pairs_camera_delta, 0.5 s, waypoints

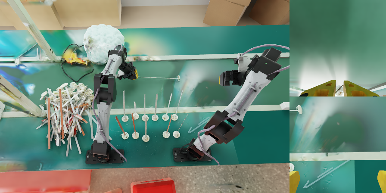R 415 -75 821, -2 3 100, 100 -1 2, 94. L -58 -132 1152, 55 38 75, 0 -89 45, 7. Camera 980, -1 -49 -87

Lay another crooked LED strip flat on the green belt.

R: position x=+0 y=+0 z=+0 | L: position x=+0 y=+17 z=+15 rotation rx=-3.4 ry=-0.3 rz=-0.9 grip=+19
